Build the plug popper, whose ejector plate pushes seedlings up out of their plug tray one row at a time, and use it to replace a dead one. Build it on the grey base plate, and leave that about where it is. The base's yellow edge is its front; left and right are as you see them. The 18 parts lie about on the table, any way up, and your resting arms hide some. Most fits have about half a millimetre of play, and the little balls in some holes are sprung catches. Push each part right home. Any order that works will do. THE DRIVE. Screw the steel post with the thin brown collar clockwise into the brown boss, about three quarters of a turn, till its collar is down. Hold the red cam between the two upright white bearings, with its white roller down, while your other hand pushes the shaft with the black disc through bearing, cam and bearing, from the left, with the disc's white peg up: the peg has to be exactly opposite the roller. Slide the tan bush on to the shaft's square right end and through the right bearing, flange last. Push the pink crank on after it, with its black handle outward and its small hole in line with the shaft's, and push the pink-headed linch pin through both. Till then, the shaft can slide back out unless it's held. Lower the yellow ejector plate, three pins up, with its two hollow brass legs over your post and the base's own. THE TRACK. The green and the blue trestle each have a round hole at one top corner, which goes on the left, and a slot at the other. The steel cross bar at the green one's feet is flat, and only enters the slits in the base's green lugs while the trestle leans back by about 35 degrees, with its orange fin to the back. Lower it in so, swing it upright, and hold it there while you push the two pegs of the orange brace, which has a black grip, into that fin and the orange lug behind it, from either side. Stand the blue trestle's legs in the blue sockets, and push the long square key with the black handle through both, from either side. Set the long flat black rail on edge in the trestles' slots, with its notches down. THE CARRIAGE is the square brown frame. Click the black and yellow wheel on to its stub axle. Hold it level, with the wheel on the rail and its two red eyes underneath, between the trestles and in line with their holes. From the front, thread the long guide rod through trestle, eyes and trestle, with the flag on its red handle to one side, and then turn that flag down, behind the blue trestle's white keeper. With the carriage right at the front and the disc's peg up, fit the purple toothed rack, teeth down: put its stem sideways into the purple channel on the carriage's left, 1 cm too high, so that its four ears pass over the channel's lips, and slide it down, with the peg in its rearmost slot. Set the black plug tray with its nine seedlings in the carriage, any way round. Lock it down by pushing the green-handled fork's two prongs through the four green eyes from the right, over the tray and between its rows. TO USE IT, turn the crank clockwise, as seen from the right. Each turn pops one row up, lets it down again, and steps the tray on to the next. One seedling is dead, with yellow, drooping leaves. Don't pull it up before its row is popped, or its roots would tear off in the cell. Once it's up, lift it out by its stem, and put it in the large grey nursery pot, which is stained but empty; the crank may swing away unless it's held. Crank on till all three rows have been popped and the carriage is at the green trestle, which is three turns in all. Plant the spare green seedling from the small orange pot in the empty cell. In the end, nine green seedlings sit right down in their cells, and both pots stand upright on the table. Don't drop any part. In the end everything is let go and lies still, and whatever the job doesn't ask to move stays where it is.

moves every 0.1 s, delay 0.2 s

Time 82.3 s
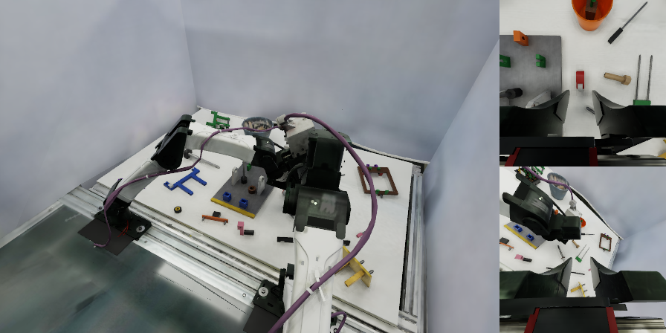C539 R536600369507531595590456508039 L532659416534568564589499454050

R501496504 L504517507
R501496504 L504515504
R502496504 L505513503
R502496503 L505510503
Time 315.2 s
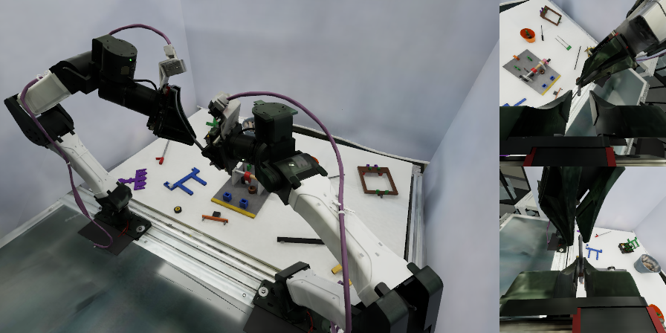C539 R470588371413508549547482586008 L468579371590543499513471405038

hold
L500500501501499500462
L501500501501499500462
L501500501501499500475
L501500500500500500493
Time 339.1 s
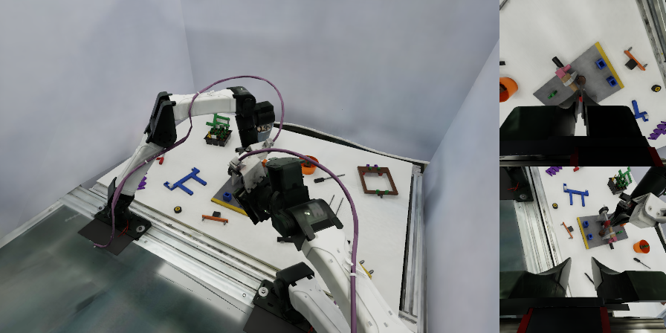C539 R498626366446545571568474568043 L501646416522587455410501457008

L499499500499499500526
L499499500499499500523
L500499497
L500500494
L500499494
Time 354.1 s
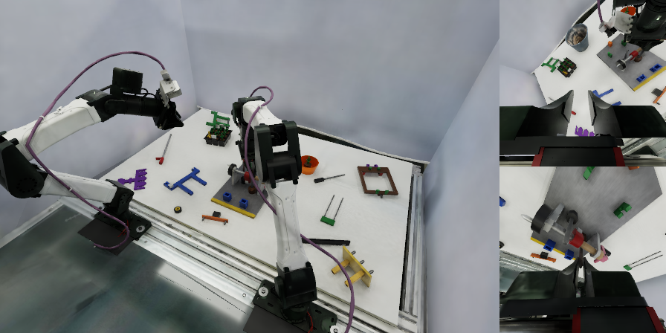C539 R500651419497599511599501517008 L442607443573541554542536417032

R500506504500532500493
R501506504500532500493
R501506504501532500493
R501506504501532500493
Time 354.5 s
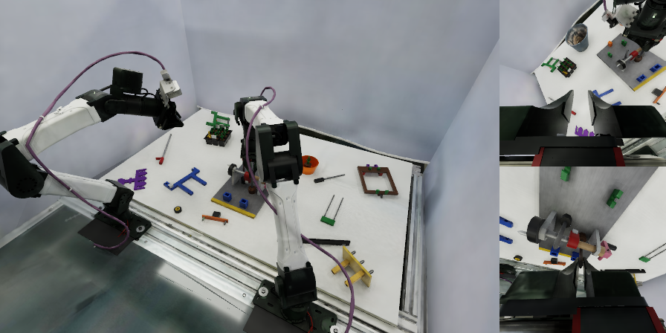C539 R500651419500599511599501490008 L442607443573541554542536417032

R501506503501532500493
R502506502500532500493
R502506502500533500493
R502506503501534500493
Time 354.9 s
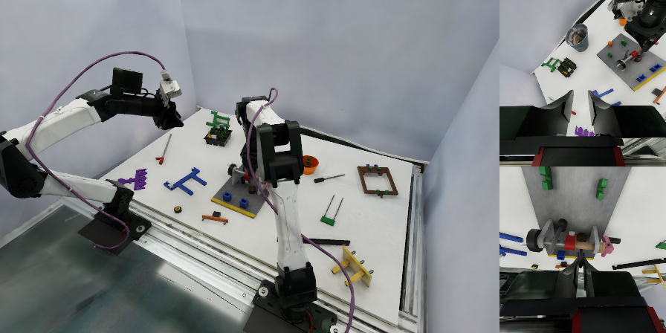C539 R500651419503599510593501464008 L442607443573541554542536417032

R502506503501535500492
R502506503502535500492
R503506503502535499492
R503506503502535499492
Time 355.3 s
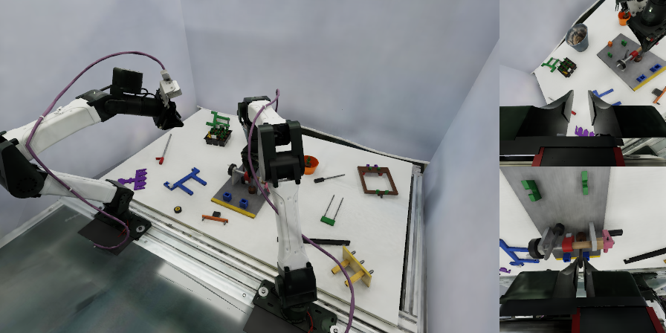C539 R500651419505600508581501442008 L442607443573541554542536417032

R503506503501535499492
R503506502501536499492
R503506502501536499492
R504506502501536499492
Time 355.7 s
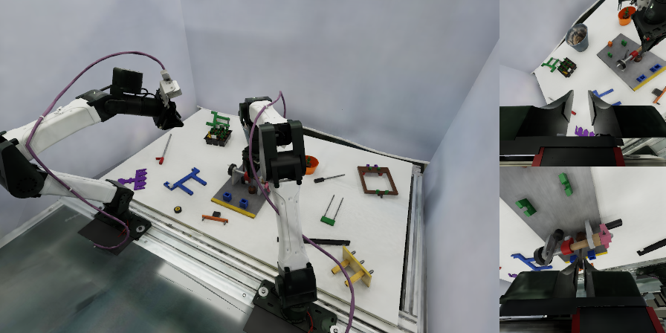C539 R501652419507600506563500422008 L442607443573541554542536417032

R504506502501535499492
R504506502501535499492
R504506502501535498492
R504506502501535498492
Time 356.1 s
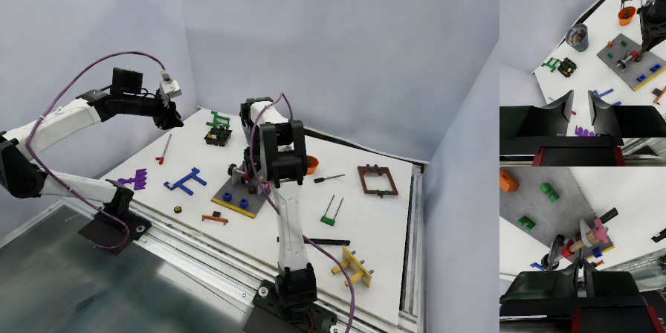C539 R501652419508600504539500408008 L442607443573541554542536417032

R504506501501535498492
R503506501501535498492
R502506500501534498492
R503505498500531498492
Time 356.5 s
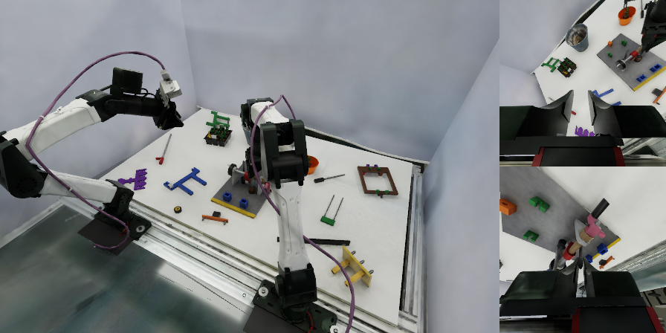C539 R501652419509600501513500401008 L442607443573541554542536417032

R503505496499528497492
R503502497499522497492
R503499498500516497492
R504499498500511497492
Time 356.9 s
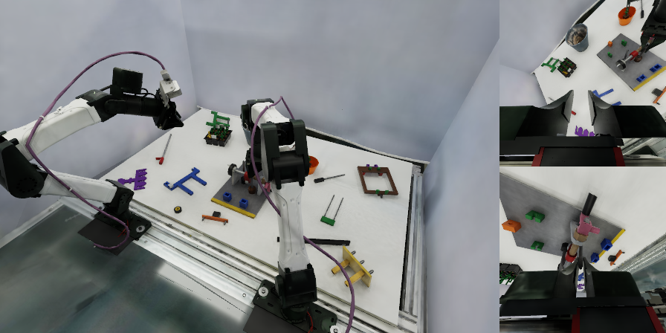C539 R501652419509600499488500401008 L442607443573541554542536417032

R504499499501508497493
R504500499501506497493
R504500499501505497493
R504500499501505497493
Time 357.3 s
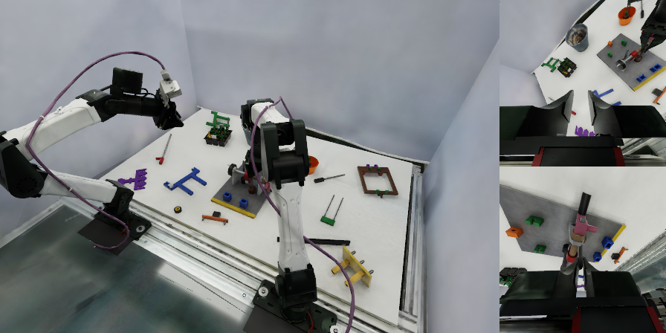C539 R501652419509600498481499402008 L442607443573541554542536417032

R504500499501505497493
R504500499501505497493
R504500499501505497493
R504500499501504497493
R504500499501504497493
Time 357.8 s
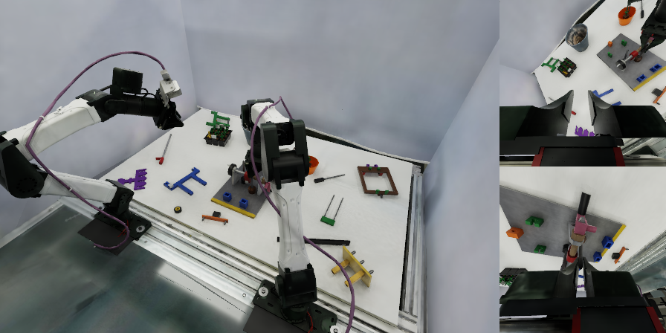C539 R501652419509600497480499402008 L442607443573541554542536417032

R504500499501503497493
R504500499501503497493
R504499499501502497493
R503500500500501499493
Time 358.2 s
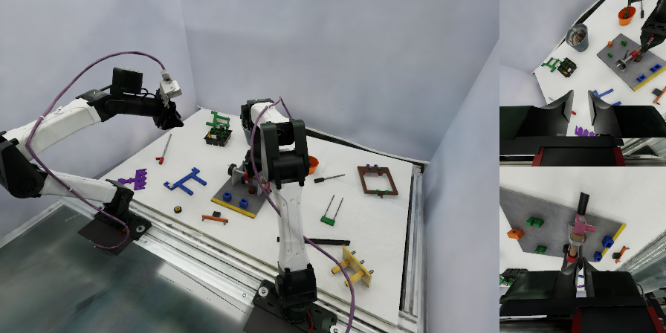C539 R501652419509600497478499402008 L442607443573541554542536417032

R502500500500500500493
R502499500500500500526
R500499500500500500526
R500500500500500500523
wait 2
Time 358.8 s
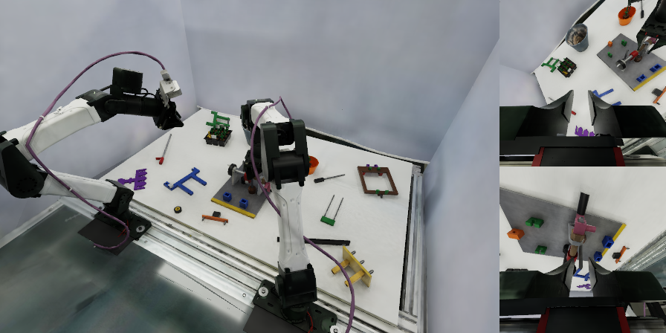C539 R501652419509600497478499402032 L442607443573541554542536417032

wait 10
R501499500500491500500
R501499499500483500500
R501499500500475499500
R501499501501470499500
R502498503501468499500
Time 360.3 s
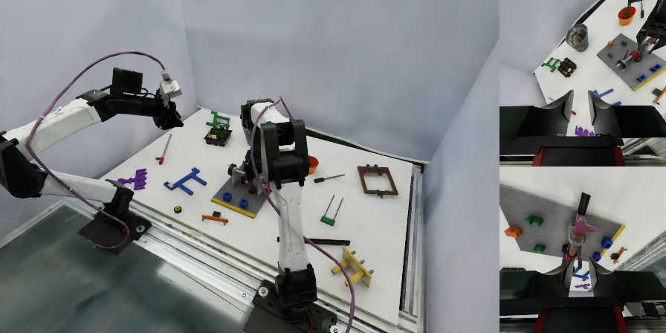C539 R500652418509600497484499401033 L442607443573541554542536417032

R502499505502466499500
R502499507502466499500
R502501507502465498500
R502501508502465498500
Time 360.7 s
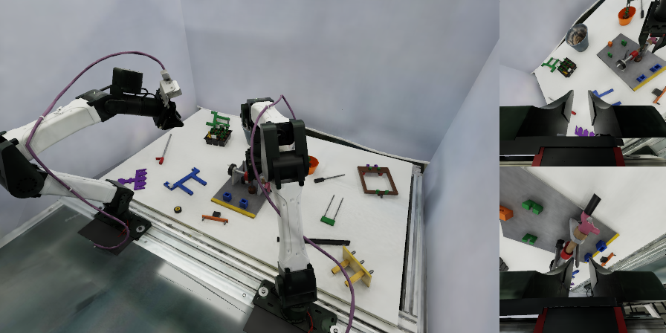C539 R500651417508600499511498401033 L442607443573541554542536417032

R502501508503465498500
R502500508503466498500
R502500509504467499500
R501500510504468499500
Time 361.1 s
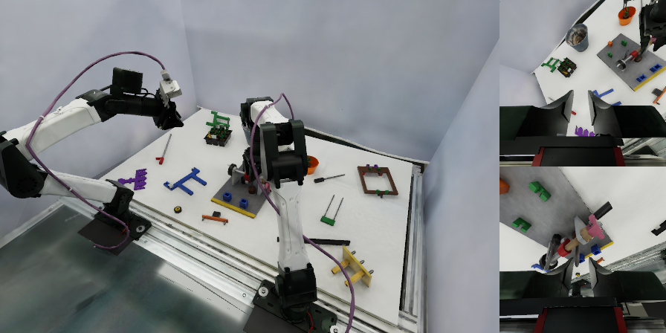C539 R500651417507600501539498408033 L442607443573541554542536417032

R501500511504468499500
R499500511504468499500
R499500511504468499500
R498501511504468500500
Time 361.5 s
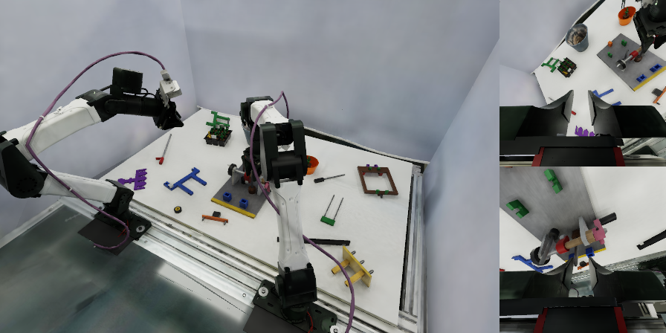C539 R501651417507600503562498422033 L442607443573541554542536417032

R497500511504468500500
R495500511504467500500
R494500511504467501500
R493500511504467501500
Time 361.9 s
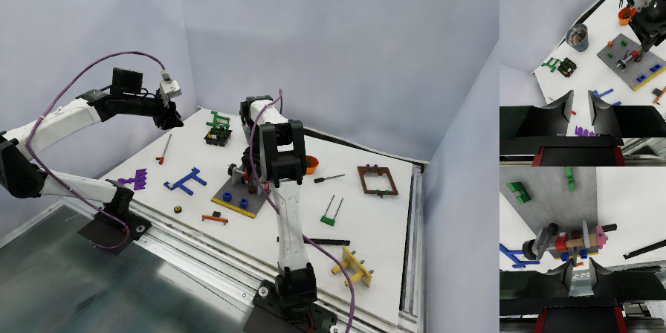C539 R503651417506600505580498441033 L442607443573541554542536417032

R492500511504467501500
R492500511504467501500
R491500511504467502500
R491500511504467502500
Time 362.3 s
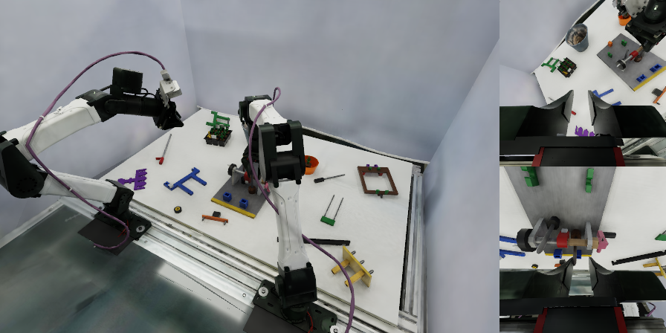C539 R503650417504600506593498464033 L442607443573541554542536417032

R492500512504467502500
R491501512505467502500
R491501512505467502500
R490501512505468502500
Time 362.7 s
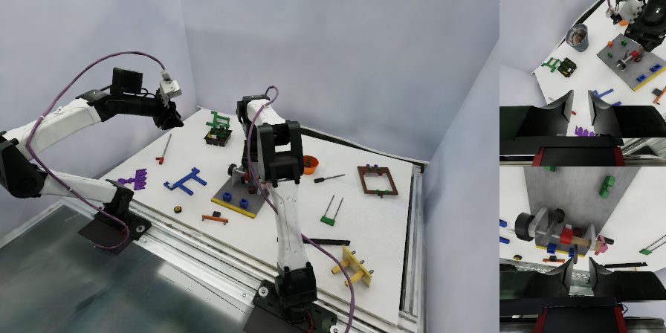C539 R503650417502600507600499490033 L442607443573541554542536417032

R490500511505469502500
R490501512505473502500
R489501512505476502500
R490503511504482502500
